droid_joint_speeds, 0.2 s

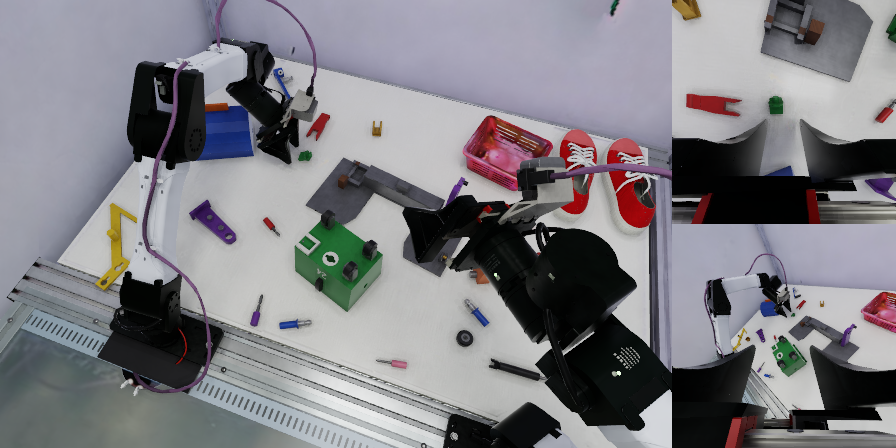R joints 51 39 47 -13 9 23, 192 -89 323, 74 66 -8, 59 -71 -38, 88. L joints 4 134 109 -67 43 89, 449 244 33, 2 -69 -73, -100 -8 4, 51. Camera -153 -67 800, 50 17 -85, 33 -94 1

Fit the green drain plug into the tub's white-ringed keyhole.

[0.00, 0.00, 0.00, 0.00, 0.00, 0.00, 0.00, -0.06, 0.03, -0.07, 0.13, 0.00, -0.05, 0.43]
